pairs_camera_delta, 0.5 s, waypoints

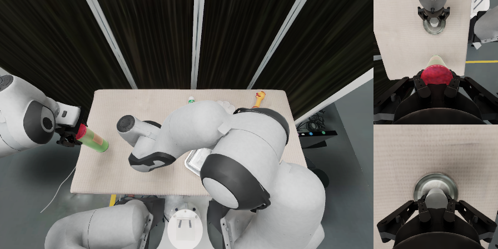R -208 127 871, 2 40 92, -6 92 -40, 47. L -431 39 670, -1 40 92, -5 92 -40, 66. Camera 882, 0 -40 -92

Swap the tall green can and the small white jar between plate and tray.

R: position x=-5 y=+1 z=+6 rotation rx=+0.0 ry=-0.9 rz=+0.5 grip=-40 | L: position x=+0 y=+0 z=+0 rotation rx=-0.4 ry=-0.3 rz=+0.1 grip=-40
